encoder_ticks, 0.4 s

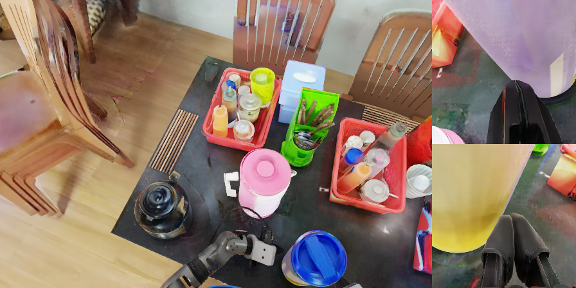R joints 42 -46 -14 7 35 -37 37, 143 -304 105, 87 32 -38, 41 -89 19, 0. L joints -35 4 -41 11 19 5 -49, 205 -154 107, -1 -90 -43, -91 18 -37, 0. Camera 59 16 1079, 44 2 -90, 3 -100 -1
2530,1522,1887,2130,2451,1631,2466,0,1647,2089,1582,2179,2261,2110,1494,0

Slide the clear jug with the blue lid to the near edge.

2522,1522,1913,2075,2438,1638,2450,0,1643,2058,1557,2192,2274,2087,1507,0
